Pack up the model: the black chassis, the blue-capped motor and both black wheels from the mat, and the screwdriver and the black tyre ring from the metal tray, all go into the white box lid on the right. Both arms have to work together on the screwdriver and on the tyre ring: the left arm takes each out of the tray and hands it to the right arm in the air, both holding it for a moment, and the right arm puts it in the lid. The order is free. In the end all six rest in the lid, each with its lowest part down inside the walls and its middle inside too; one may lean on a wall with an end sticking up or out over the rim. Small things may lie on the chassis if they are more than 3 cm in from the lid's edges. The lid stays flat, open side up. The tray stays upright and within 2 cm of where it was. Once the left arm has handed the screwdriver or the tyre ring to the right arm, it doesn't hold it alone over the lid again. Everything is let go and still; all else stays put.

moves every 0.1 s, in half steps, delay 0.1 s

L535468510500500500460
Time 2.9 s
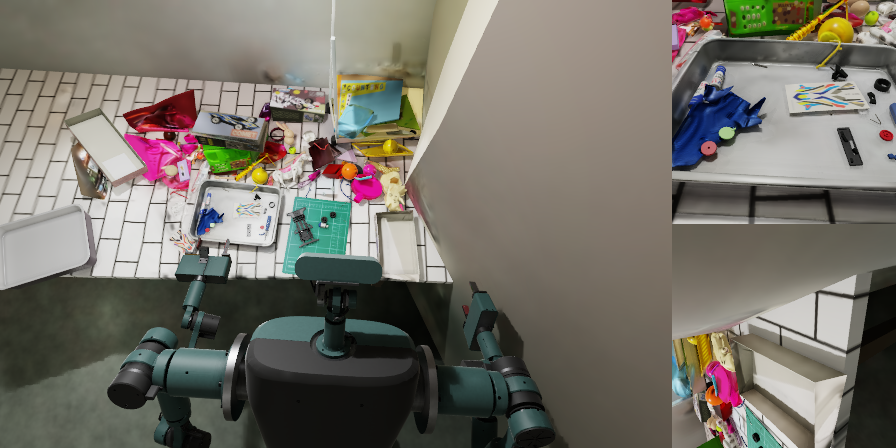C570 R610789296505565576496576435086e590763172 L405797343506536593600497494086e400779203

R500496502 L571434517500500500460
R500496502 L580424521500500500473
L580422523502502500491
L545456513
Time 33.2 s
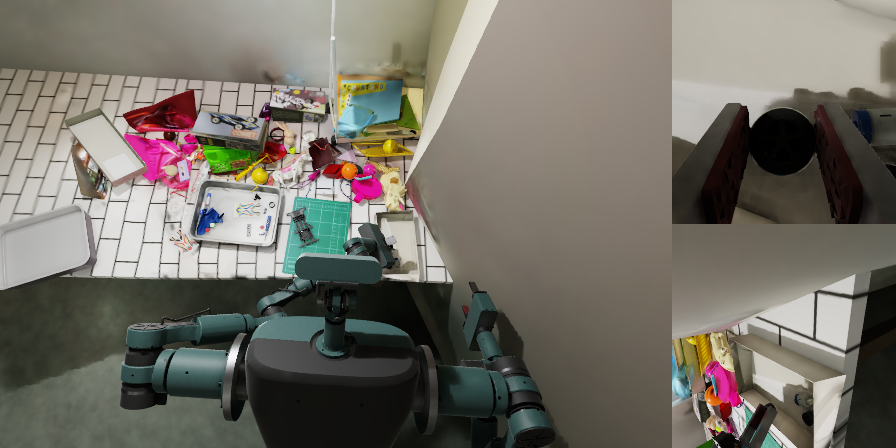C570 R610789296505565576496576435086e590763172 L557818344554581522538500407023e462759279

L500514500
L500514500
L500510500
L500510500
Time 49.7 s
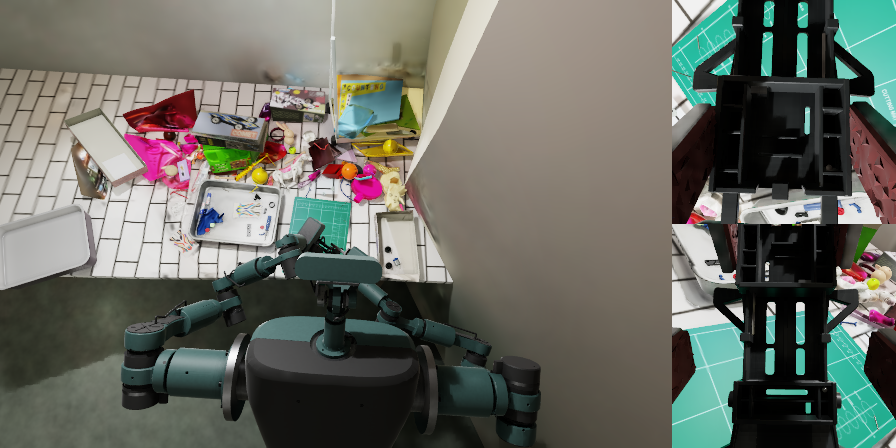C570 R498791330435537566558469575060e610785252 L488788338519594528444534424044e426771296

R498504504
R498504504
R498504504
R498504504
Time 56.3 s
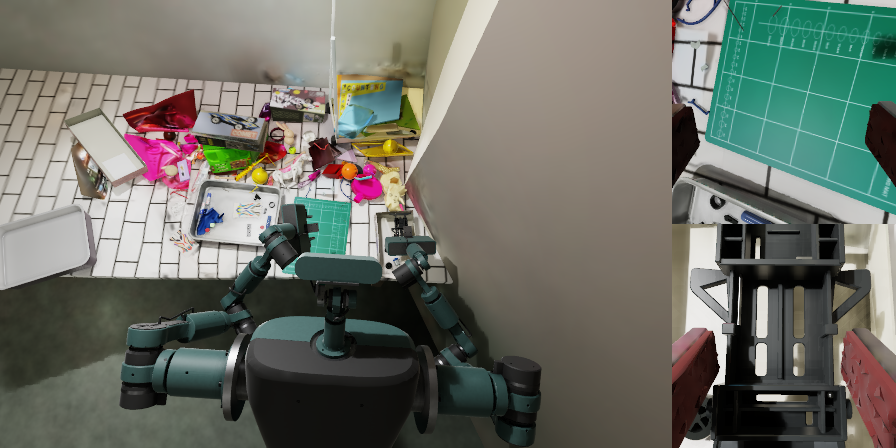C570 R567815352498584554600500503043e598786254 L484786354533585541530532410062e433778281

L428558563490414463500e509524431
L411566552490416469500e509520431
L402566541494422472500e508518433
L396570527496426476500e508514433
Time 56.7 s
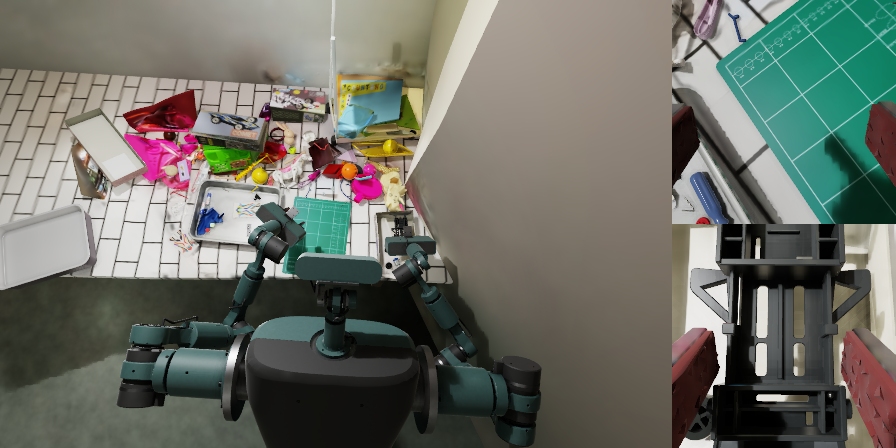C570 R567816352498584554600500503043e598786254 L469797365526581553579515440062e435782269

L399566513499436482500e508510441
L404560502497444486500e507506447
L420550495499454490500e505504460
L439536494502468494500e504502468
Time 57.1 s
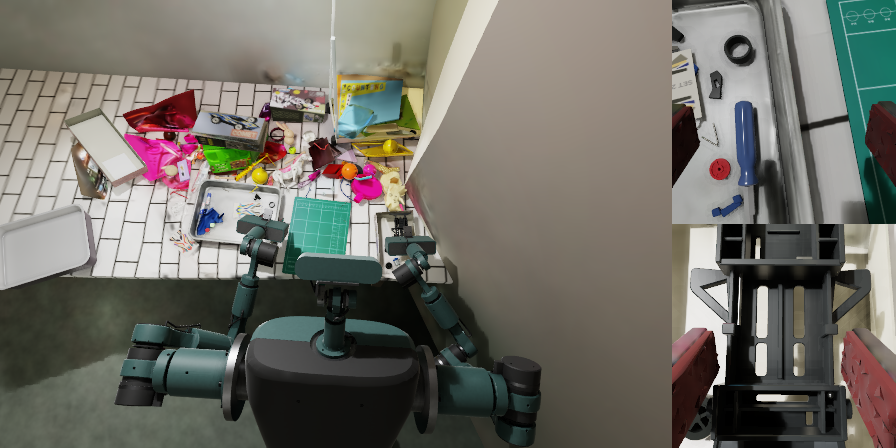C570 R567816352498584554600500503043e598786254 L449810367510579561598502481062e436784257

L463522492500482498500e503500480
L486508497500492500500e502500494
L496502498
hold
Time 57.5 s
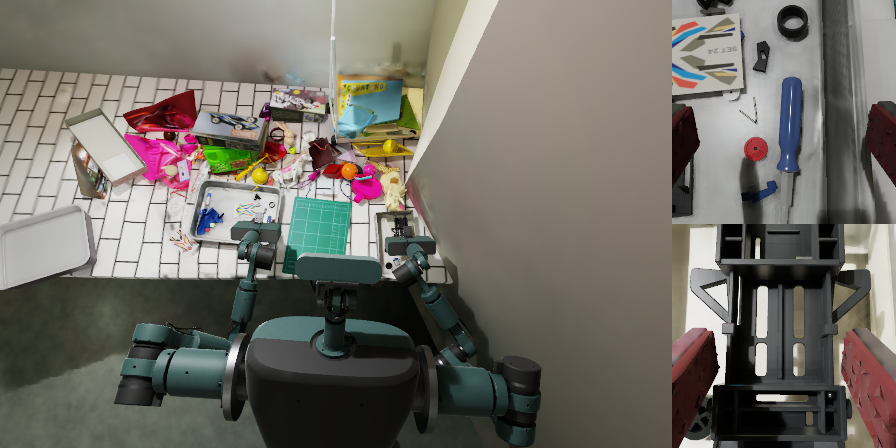C570 R567816352498584554600500503043e598786254 L442814366504579562600500493062e437784254

hold
hold
hold
R502512498 L500502500500500500460
R502524496 L500504502500502500460
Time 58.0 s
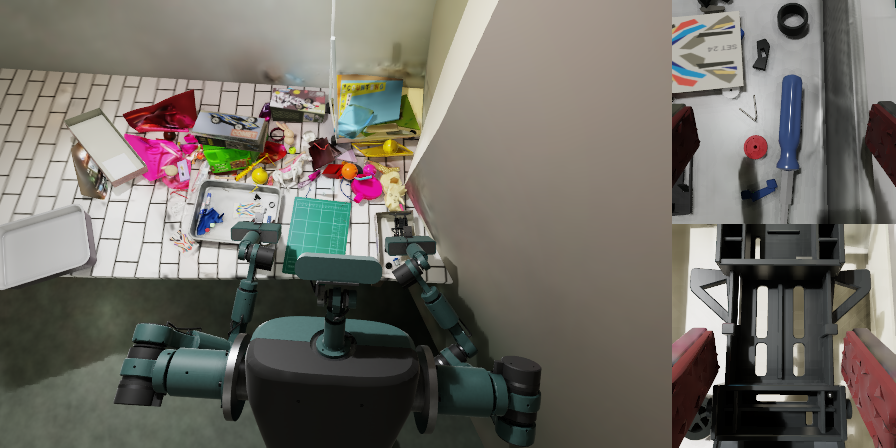C570 R567816352498584554600500504043e598786253 L442814366504579562600500493048e436784253

R500522498 L500514502500504500474
R500512498 L500520504500506500492
R500510498 L500520504
R500510500 L502518502500504500500
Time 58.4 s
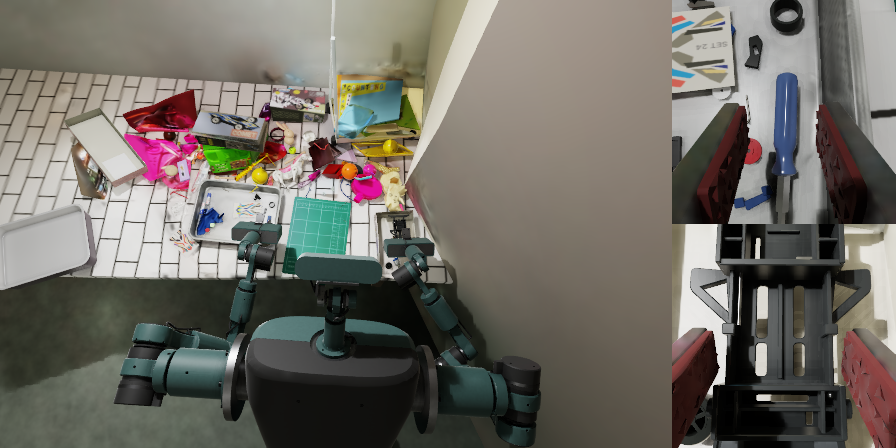C570 R566819352497584554600501504044e598786252 L443817367506579562600500491024e435785253

R500510500 L502518502500506500500
R500506498e489502491 L500514502
R500508498e489502491 L500512500
R500510498 L500512500
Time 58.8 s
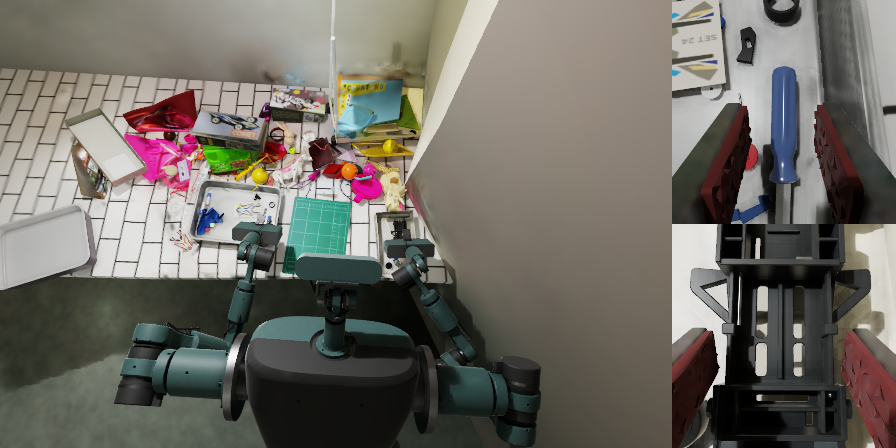C570 R567821351498584554600500503044e598786250 L443820367508578562599500488023e433786253

R500508500 L500512500
R500508500 L500512500
R500508498 L500512500
R500508498 L500510500
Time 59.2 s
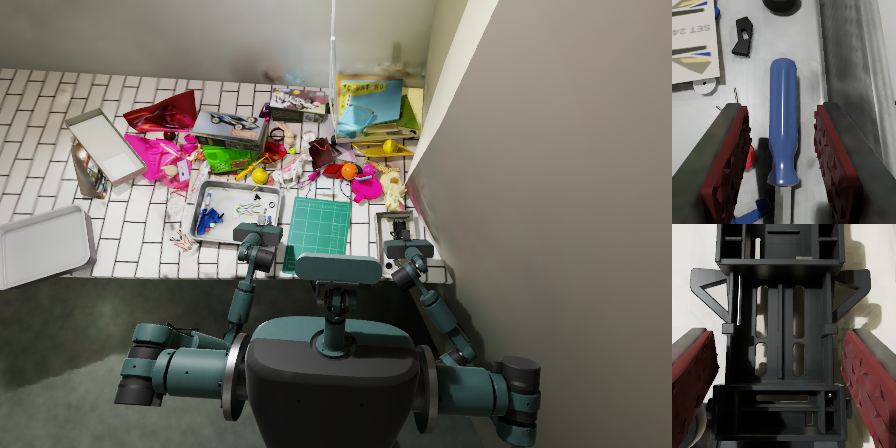C570 R567823351498584554600500504044e598787250 L443823367508578562599500488023e432786252

R500506500 L500508500
R500506500 L500508500
R500506500 L500508500
R500504500 L498508500
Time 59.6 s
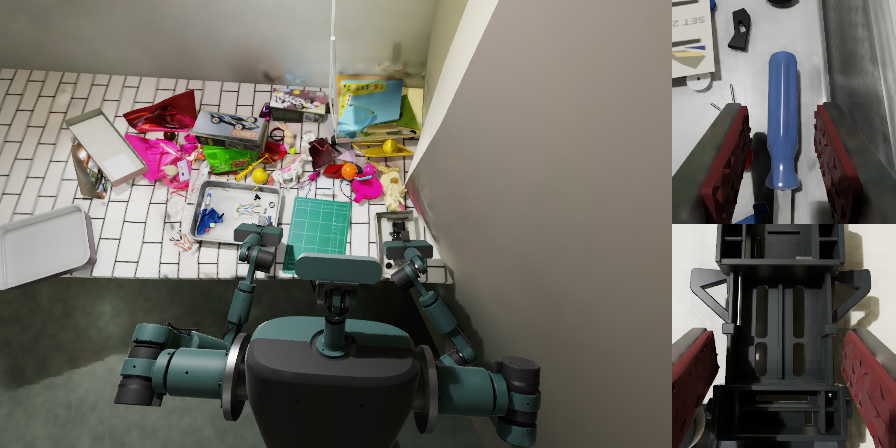C570 R566825351498584554600500504044e598787249 L443824368508578562599500488023e432786252

R500504498 L498506500
R500506498 L500506500
R500506500 L500506500
R500504500 L500508498
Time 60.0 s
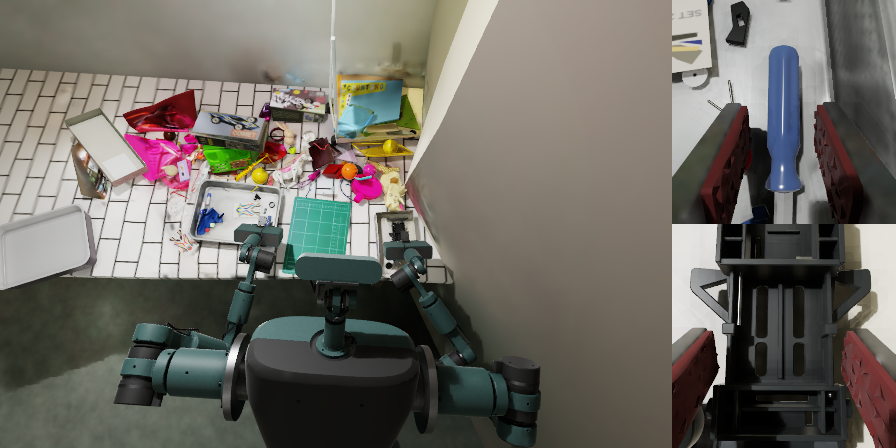C570 R566825351497584554600501504044e598787249 L443826368508578562599500488023e432786252

R500504500 L500508500
R500506500 L500506500
R500506500 L500506500
L500506500
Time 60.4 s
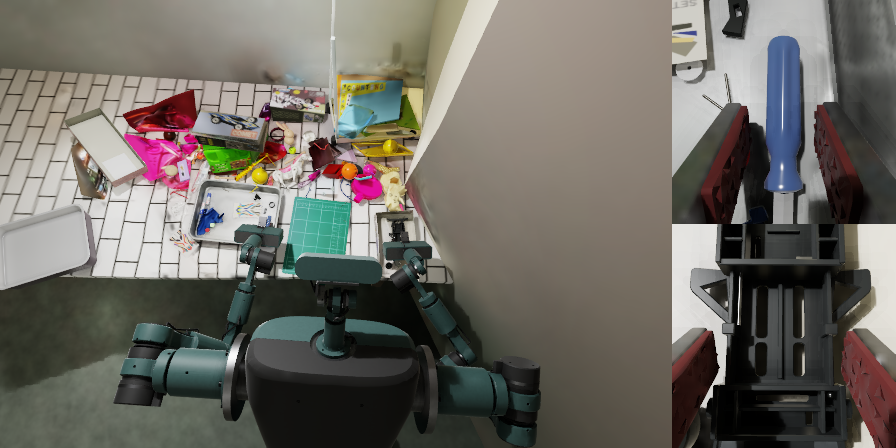C570 R566826351497584554600501504044e598787248 L443827367508578562599500488023e431786251

hold
hold
hold
hold
R500500500500500500514 L500500500500500500477
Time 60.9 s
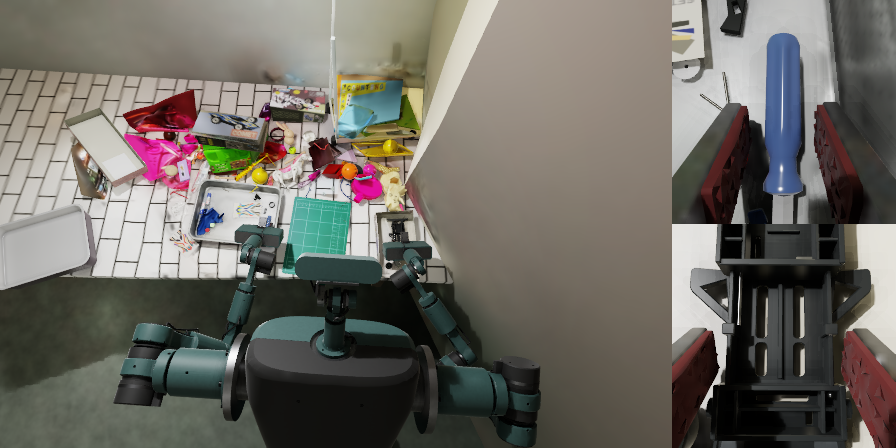C570 R566827351497584554600501504044e598787248 L443827368508578562599500488023e431786251

R500500498500500500509 L500500500500500500477
R500500498500500498506 L500500500500500500487
L500500500500500500488
L500500500500500500488
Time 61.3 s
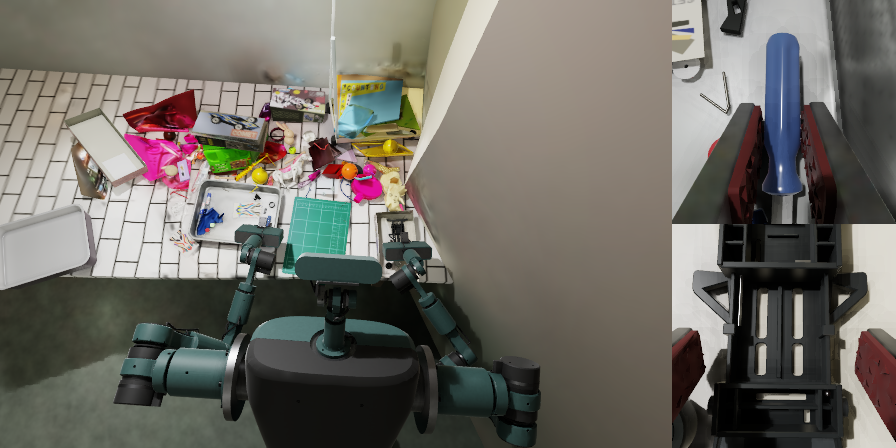C570 R566827351498584554600500504053e598787248 L443828368508578562599500488013e431786252

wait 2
R501472492 L493470511
R501442484 L483440521
R501432480 L482430525
R499430480 L482428525
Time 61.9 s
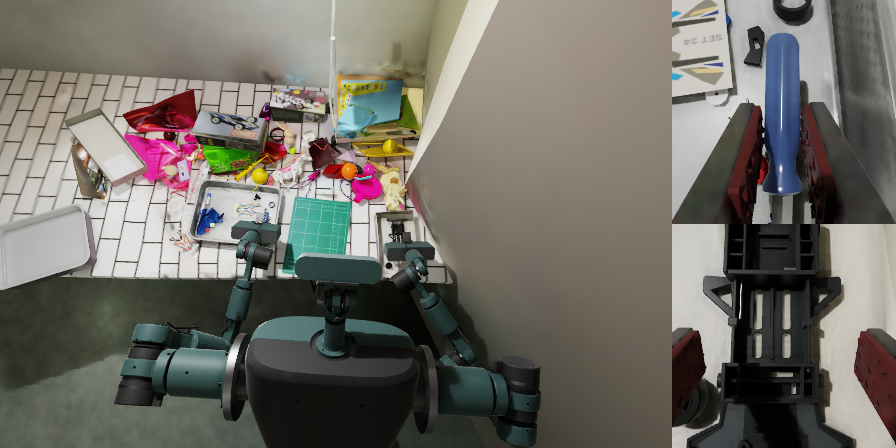C570 R567820348499585553600499503053e598787249 L441820370508579561599500488013e431786255

R499462488 L491460515
R500490498 L498486506
R500500500
hold
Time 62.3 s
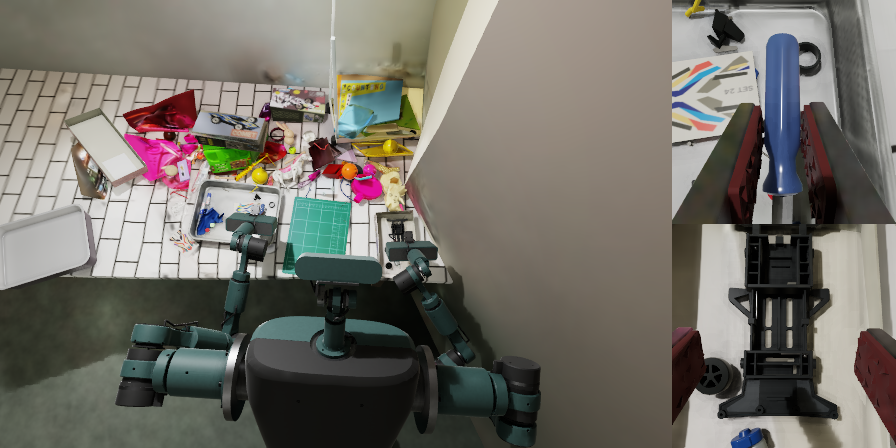C570 R567812347498584554600500503053e596787250 L439812373508578562599500488013e431785261

hold
L508494501500506502490e496500506
L529478508504518504490e491500515
L557460514509534507490e484500525
L583442513513550513490e476500536
L603430505515564519490e471498546
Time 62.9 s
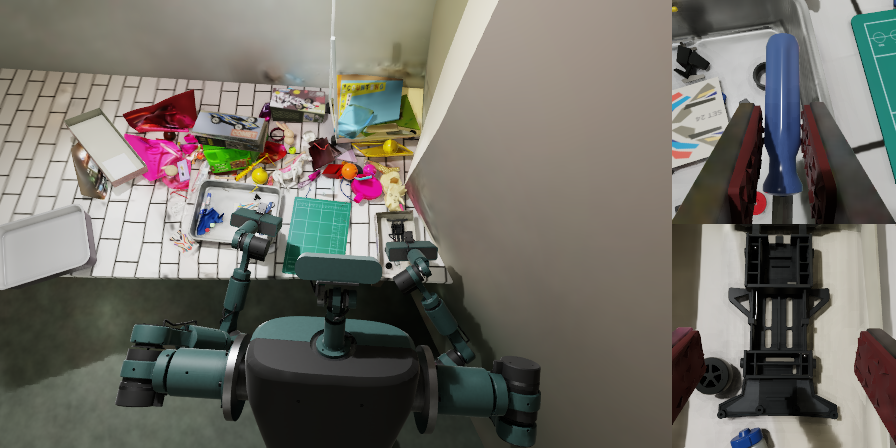C570 R567812347498584554600500503053e596787250 L451805374518576563593507464013e428785265

L616428490518576523490e465494552
L620430472522584527490e462492557
L615442450522586533490e460490555
L608458429522590537490e460484559
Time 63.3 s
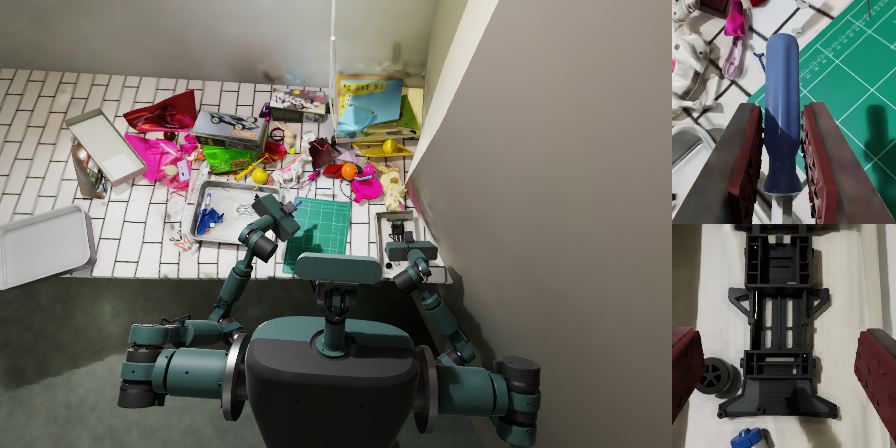C570 R567812347498584554600500503053e596787250 L473793370538573557559529424013e422784275

L591472416522590537490e460482557
L568488411520584537490e463480551
L548500409520580535490e467480546
L530510414516572533490e469480540
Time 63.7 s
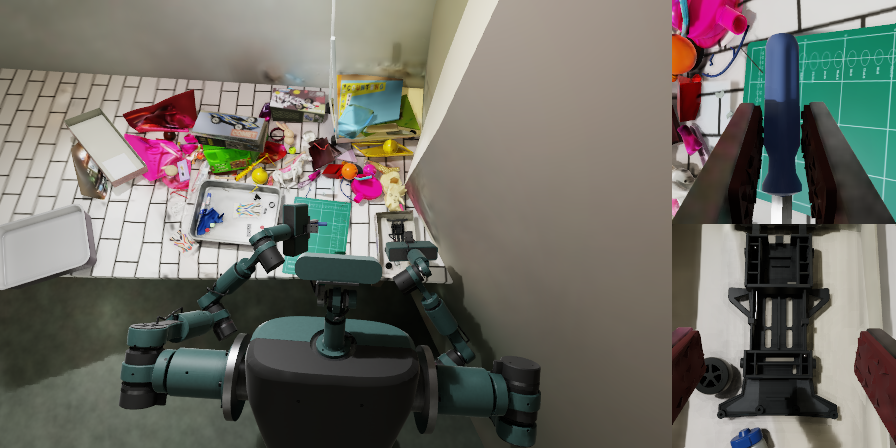C570 R567812347498584554600500503053e596787250 L493788349550578537482551416013e413779287

L515516427512558529490e474480534
L504512446509544521490e482486525
L500508470505524512490e489492513
L499504490502508504490e494498504
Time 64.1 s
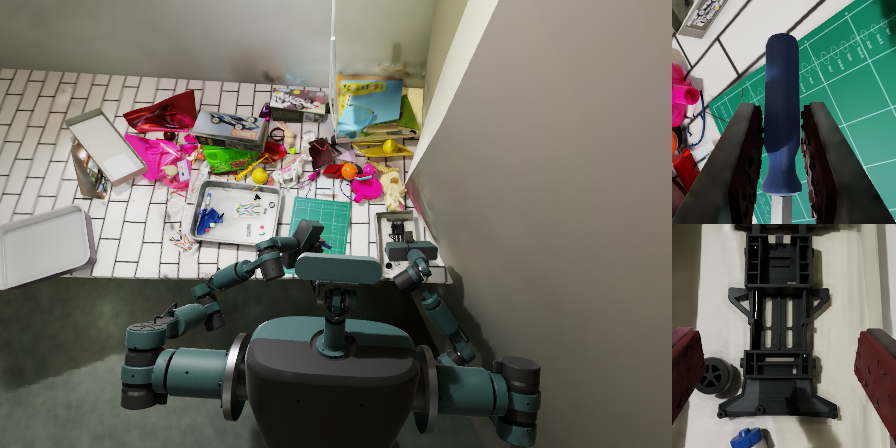C570 R567812347498584554600500503053e596787250 L495791337547584527449551431013e409777292

hold
hold
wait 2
R492494507504496500500e502500500
R475480520516486495500e510500499
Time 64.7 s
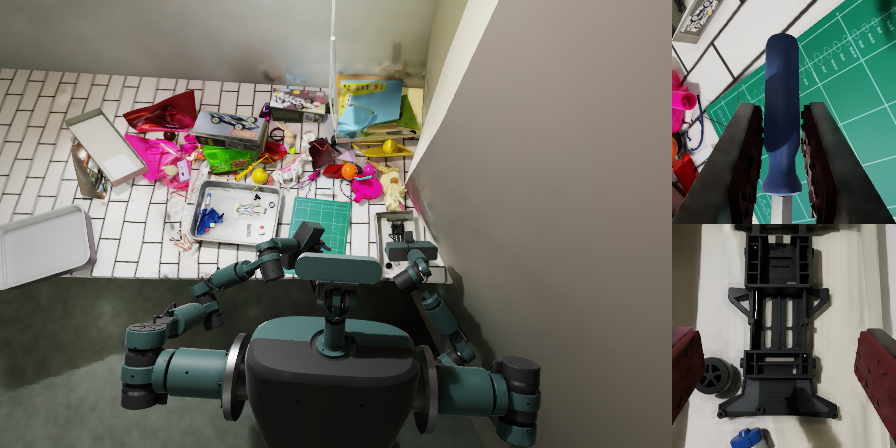C570 R566812347498584555600500505053e597787250 L495791337547584527448551432013e409776293

R448462531529474488500e518498501
R416448534539460483500e522498503
R387440521545450483500e526498502
R362438499549442483500e530496502
